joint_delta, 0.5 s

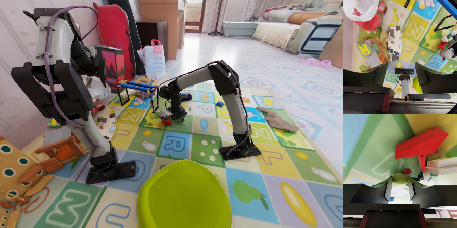R joints 45 121 89 -58 0 -74, 294 -61 18, 0 -1 -100, 87 49 -1, 44. L joints 11 85 110 -88 4 9, 270 356 300, 45 2 -89, 3 -100 -1, 87. Camera -300 100 550, 76 -14 -63, -17 -98 0

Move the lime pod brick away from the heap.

R514453512441499538495
